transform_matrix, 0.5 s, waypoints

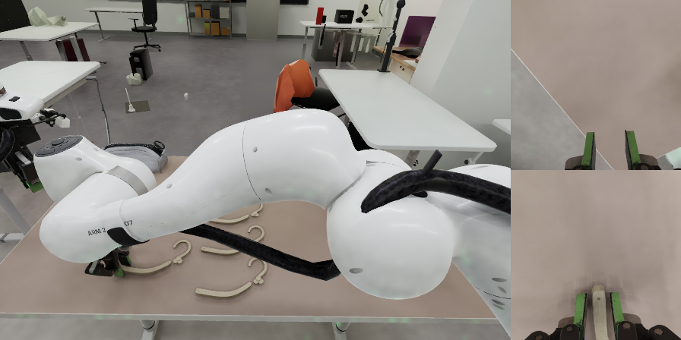R 271 306 16, 0 0 -100, 98 -18 0, 20. L 374 506 182, 0 0 -100, -51 -86 0, 29. Camera -75 4 577, 80 -2 -60, 0 -100 3
right matrix: 0.177 0.984 0.001 0.271 0.984 -0.177 0.000 0.306 0.000 0.001 -1.000 0.016; gripper: 0.020
left matrix: 0.862 -0.507 -0.002 0.374 -0.507 -0.862 0.002 0.506 -0.003 -0.001 -1.000 0.182; gripper: 0.029

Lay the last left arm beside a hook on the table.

right matrix: 0.177 0.984 0.002 0.276 0.984 -0.177 0.000 0.278 0.000 0.002 -1.000 0.054; gripper: 0.021
left matrix: 0.862 -0.507 -0.002 0.374 -0.507 -0.862 0.003 0.506 -0.003 -0.002 -1.000 0.182
